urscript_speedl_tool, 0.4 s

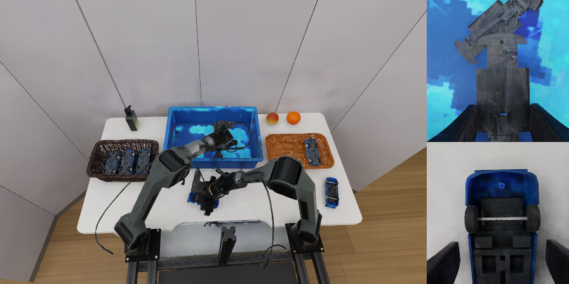R -38 989 351, -36 93 6, 15 0 99, 74. L 20 945 592, -9 93 35, 99 4 13, 44. Camera 1018, 0 84 55, 100 0 0

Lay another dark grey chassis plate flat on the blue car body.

speedl(in_tool([-0.020, 0.008, -0.055, -0.14, 0.52, 0.04]), a=5) # right
rq_move(48) # right
speedl(in_tool([0.017, -0.062, -0.134, -0.28, -0.01, 0.73]), a=5) # left
rq_move(169) # left
